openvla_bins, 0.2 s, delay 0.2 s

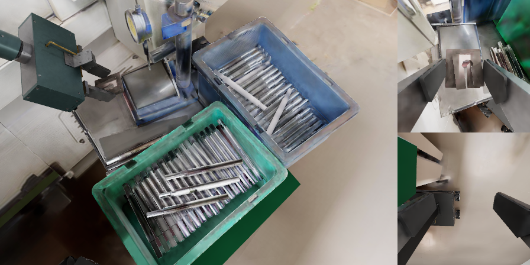R 355 244 436, -2 43 90, 90 40 -17, 80. L -185 -95 670, 59 20 79, 27 86 -42, 49. Camera 668, 1 -43 -90

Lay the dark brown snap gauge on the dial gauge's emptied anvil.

128 128 128 128 128 128 255 158 121 152 128 128 128 123
